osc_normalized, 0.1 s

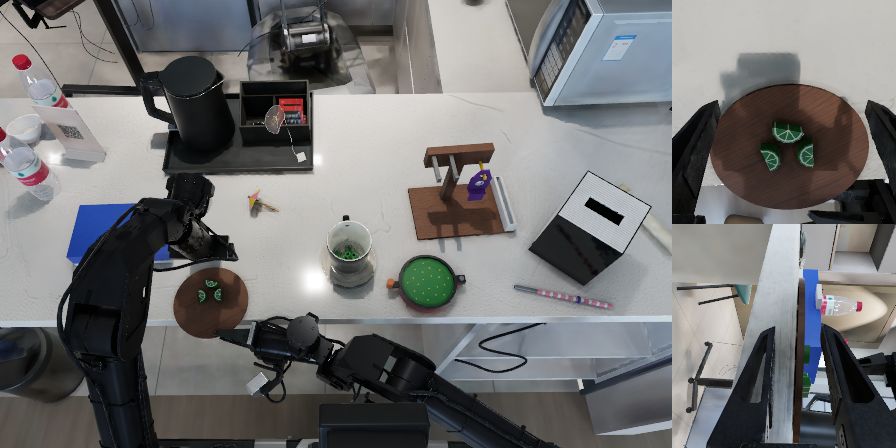R 254 250 0, 15 99 -6, 1 6 100, 27. L 398 285 60, 20 -1 -98, -1 -100 1, 86. Camera 2 28 918, 48 1 -88, 1 -100 0

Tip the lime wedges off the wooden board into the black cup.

[0.020, 0.001, 0.002, 0.002, 0.000, -0.019, 0.49, 0.000, 0.000, 0.000, 0.000, 0.000, 0.000, -0.69]
